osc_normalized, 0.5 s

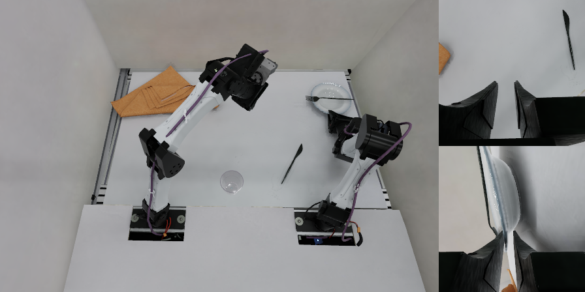R 464 -413 30, 95 -14 -29, -28 4 -96, 11. L 335 -26 269, 44 -44 -78, -70 -71 0, 26. Camera -173 49 929, 46 3 -89, 2 -100 -2

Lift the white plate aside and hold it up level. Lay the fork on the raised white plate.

[-0.048, 0.010, 0.018, -0.001, -0.001, -0.001, 0.26, 0.001, -0.001, -0.002, 0.000, 0.000, 0.000, 0.43]
